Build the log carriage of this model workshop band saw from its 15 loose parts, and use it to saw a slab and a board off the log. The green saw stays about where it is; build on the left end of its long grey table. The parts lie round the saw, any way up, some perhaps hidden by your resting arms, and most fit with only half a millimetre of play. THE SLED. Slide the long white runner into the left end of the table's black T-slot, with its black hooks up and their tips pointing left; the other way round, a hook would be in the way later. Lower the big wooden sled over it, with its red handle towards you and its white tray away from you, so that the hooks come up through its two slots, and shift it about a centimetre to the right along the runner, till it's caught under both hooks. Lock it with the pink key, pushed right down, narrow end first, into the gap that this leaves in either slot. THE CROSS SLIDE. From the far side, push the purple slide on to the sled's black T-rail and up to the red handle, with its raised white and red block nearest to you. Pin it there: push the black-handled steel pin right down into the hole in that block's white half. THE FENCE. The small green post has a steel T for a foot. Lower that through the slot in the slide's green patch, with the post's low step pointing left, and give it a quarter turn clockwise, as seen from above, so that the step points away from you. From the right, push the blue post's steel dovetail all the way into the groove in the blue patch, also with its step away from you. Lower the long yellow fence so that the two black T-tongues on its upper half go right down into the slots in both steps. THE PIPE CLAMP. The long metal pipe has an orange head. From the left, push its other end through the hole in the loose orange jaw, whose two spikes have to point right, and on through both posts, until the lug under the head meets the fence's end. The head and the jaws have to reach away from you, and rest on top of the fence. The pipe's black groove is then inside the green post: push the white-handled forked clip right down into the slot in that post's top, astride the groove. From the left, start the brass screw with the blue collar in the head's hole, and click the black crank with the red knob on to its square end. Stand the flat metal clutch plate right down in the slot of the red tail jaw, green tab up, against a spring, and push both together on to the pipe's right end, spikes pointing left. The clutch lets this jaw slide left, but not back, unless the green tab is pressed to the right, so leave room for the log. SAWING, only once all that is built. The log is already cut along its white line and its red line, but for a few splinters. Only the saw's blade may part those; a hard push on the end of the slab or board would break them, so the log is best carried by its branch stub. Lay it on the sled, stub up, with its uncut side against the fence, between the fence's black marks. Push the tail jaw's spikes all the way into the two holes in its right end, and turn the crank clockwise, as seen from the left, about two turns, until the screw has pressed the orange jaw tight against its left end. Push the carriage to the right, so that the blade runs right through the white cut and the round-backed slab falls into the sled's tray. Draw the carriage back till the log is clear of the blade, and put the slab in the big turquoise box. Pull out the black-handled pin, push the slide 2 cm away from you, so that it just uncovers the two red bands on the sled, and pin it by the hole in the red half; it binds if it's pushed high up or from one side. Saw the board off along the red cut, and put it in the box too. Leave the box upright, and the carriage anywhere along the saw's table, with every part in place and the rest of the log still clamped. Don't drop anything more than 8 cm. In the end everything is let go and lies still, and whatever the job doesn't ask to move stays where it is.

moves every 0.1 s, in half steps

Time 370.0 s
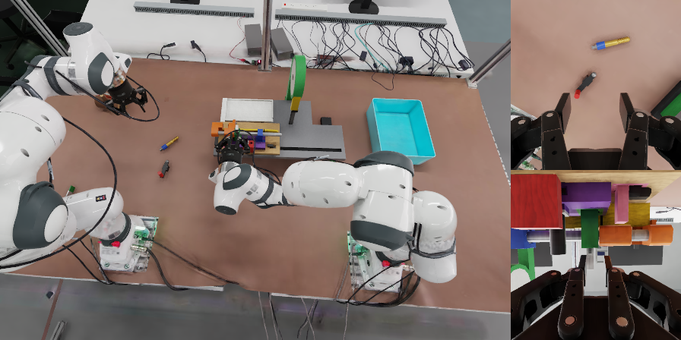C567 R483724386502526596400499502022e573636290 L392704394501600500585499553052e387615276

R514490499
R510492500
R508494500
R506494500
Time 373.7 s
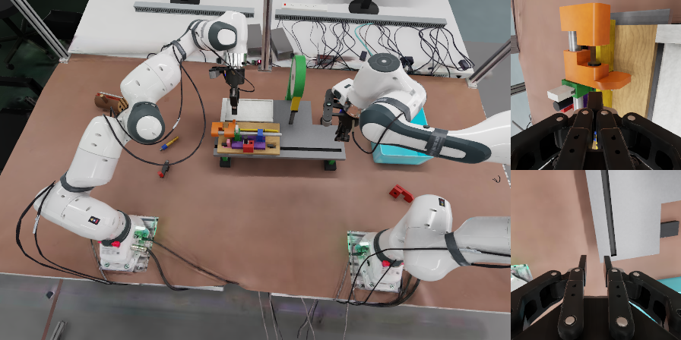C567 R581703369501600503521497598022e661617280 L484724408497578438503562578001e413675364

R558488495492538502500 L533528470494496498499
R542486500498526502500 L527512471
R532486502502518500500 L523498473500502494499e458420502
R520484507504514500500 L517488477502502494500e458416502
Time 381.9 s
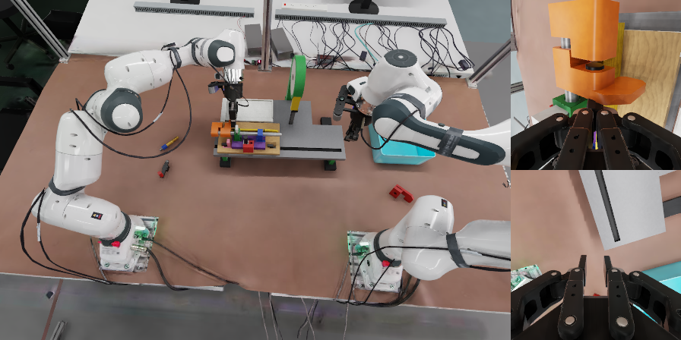C567 R588701369500600501534499594022e664619276 L482733400498577436502564577001e400657364

L511462527
L511464529
L514470531
L515486527
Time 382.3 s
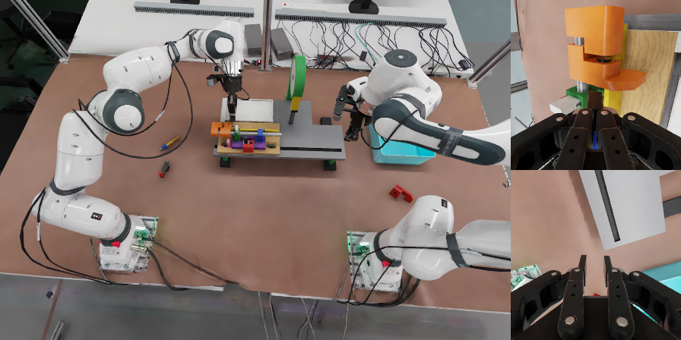C567 R588701369500600501534499594022e664619276 L482726403499577436503564577001e402658364

L513502521
L513512515
L509516512
L507512512
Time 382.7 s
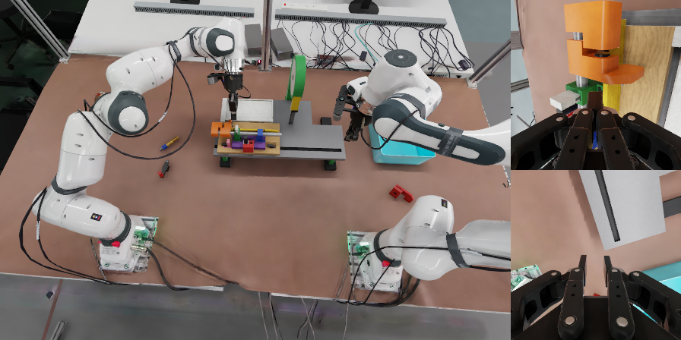C567 R588701369500600501534499594022e664619276 L483725404500577436503564577001e403661364

L505510512
L505508512
L504508510
L504510510
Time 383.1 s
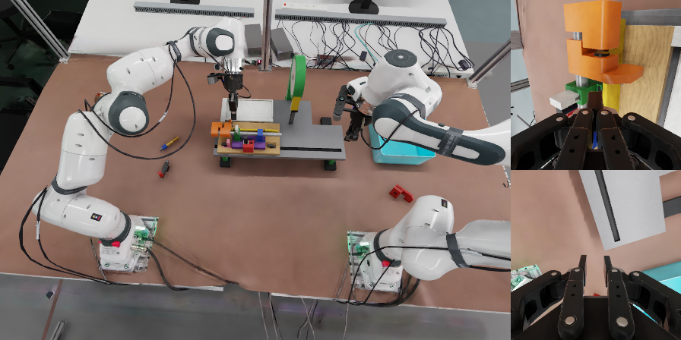C567 R588701369500600501534499594022e664619276 L483725404500577436503564577001e404662365

L504510510
L504510510
L504510510
L504510510
L504510510
L507508514
L507502518
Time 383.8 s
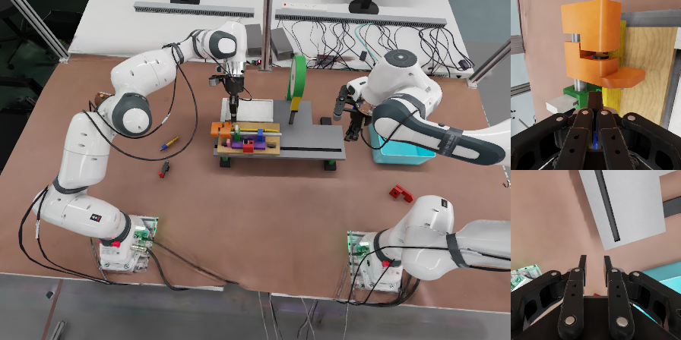C567 R588701369500600501534499594022e664619276 L483728403497576435503566575001e405664365

L505492520
L501484522504494500499
L499478522506494500499
L499478522506494500499
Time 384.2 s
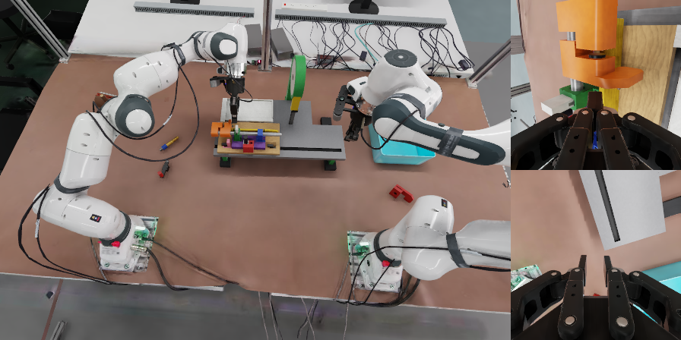C567 R588701369500600501534499594022e664619276 L483729403497575434503566575001e406666365

L501478520506494500499
L501480520506496500499
L501480518506496500499
L501480518506496500499
L501482520506494500499
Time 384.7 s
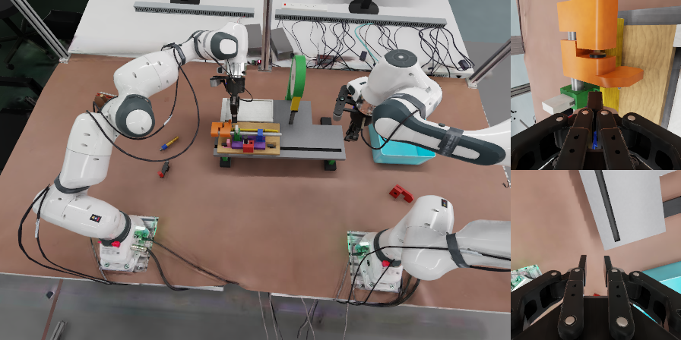C567 R588701369500600501534499594022e665619276 L483729403496575434504566575001e407666365

L501482520506494500499
L501482520506494500499
L501482520506494500499
L501470530506494500499
L500458538506494500499
L494448544506492502539
L492446548508490502539e550564492
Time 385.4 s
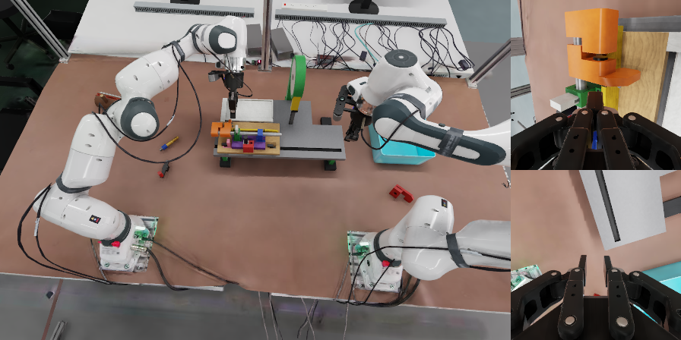C567 R588701369500600501534499594022e665619276 L481724406495576435502565576008e409669365

L482450545512486503538
L472454539512484505526
L473464529510486503513e452434502
L449460521514486505500e410374497
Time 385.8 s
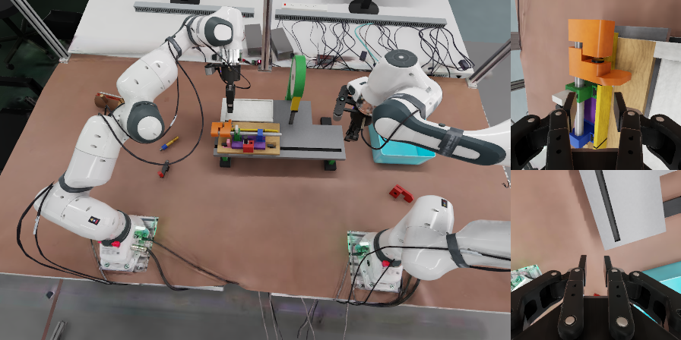C567 R588701369500600501534499594022e665619276 L479720411497579438497561579040e410670364

L449464513512488505500
L420452500514486509500
L389448484519482515500
L366450473521478517500
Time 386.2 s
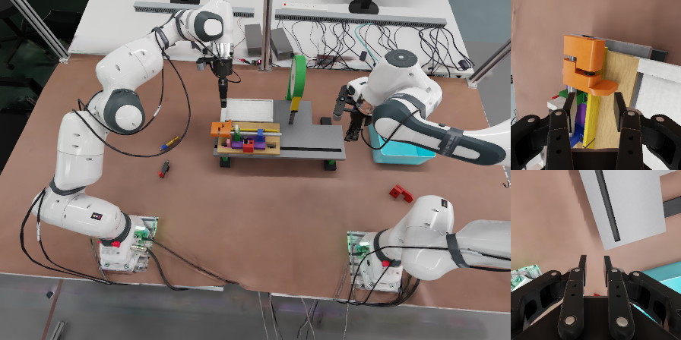C567 R588701369500600501534499594022e665619276 L471716415499583444491555583040e399656363

L352462459523476519500
L345476450523474519500
L347500444523472517500
L351520441523472515500
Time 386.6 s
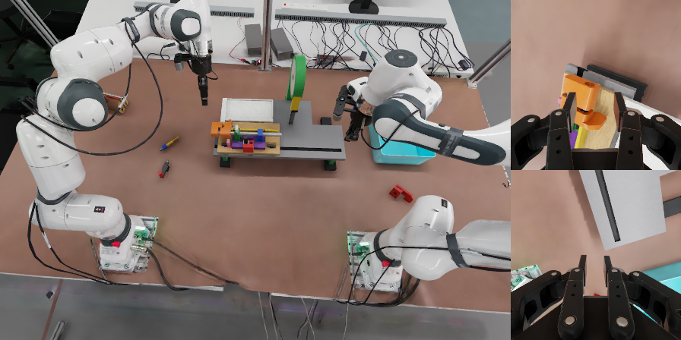C567 R588701369500600501534499594022e665619276 L451712414498588453479545587040e384635352

L351544443525470515500
L349562445529468513500
L347582450531466512500
L345594450533466512500
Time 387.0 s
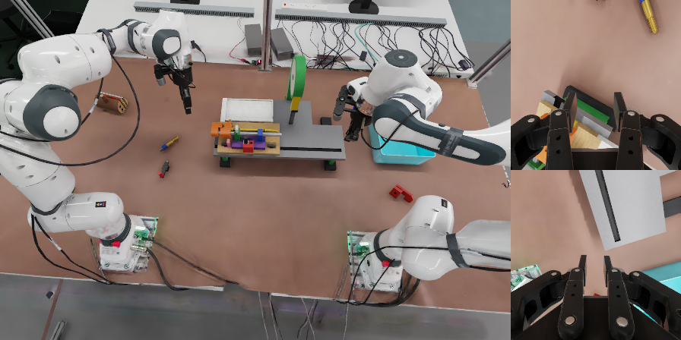C567 R588701369500600501534499594022e665619276 L432722410497593464464533587040e377622337

L349606449533464510500
L355612451534464508500
L366614455534464508500
L372614456534462506500
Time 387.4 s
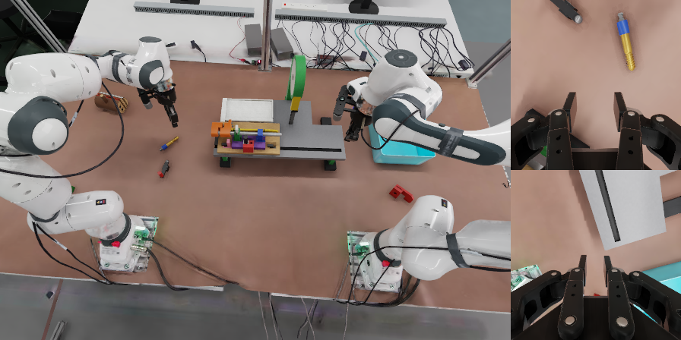C567 R588701369500600501534499594022e665619276 L414740407498597477451518585040e376616326

L386606460530462506500
L394600463528464507500
L408588471526466505500
L417580476524470507500
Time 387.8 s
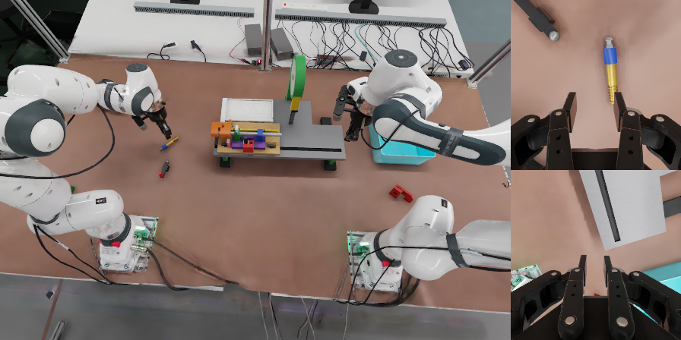C567 R588701369500600501534499594022e665619276 L402757403499599489438508578040e374615323

L433572481522474505500
L447568487518476505500
L463562490514482503500
L474556493508486502500
